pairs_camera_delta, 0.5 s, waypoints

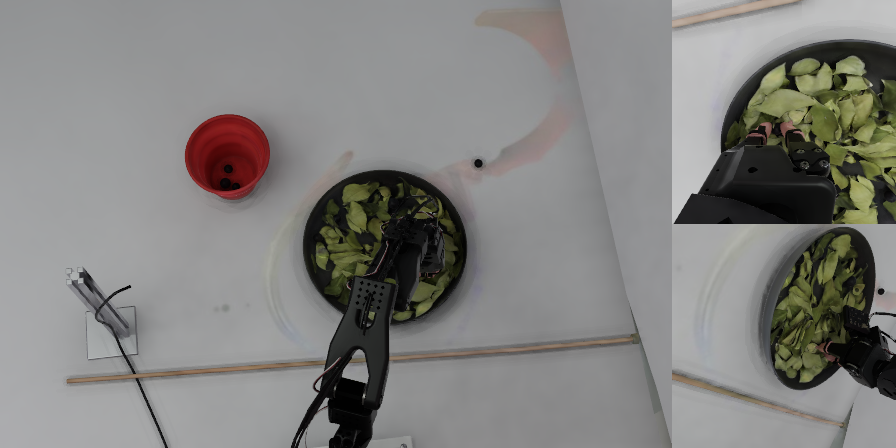R 114 67 1394, 17 38 91, -98 0 18, 10. Camera 1358, 0 -34 -94

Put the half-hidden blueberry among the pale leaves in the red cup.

position x=+3 y=-9 z=-24 rotation rx=+0.7 ry=+0.8 rz=+0.4 grip=-4
